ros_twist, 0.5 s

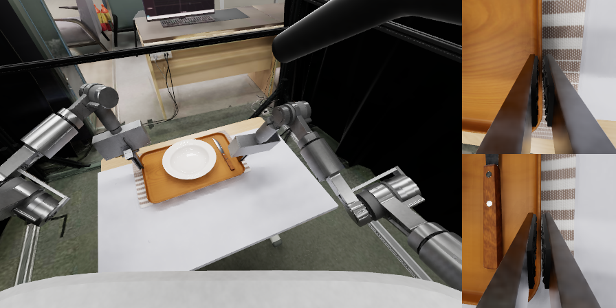R 657 -42 46, 30 32 -90, 40 -90 -19, 3. L 617 352 47, -5 -18 -98, -37 92 -15, 3. Base. Camera 60 -1 708, 68 0 -73, 0 -100 0

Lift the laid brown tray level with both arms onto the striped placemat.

right_twist: {linear: {x: 0.029, y: 0.022, z: -0.039}, angular: {x: 0.00, y: 0.00, z: 0.01}}
right_gripper: {position: 0.000}
left_twist: {linear: {x: 0.028, y: 0.022, z: -0.038}, angular: {x: 0.00, y: 0.00, z: 0.01}}
left_gripper: {position: 0.000}
cmd_vel: {linear: {x: 0.000, y: 0.000}, angular: {z: 0.000}}
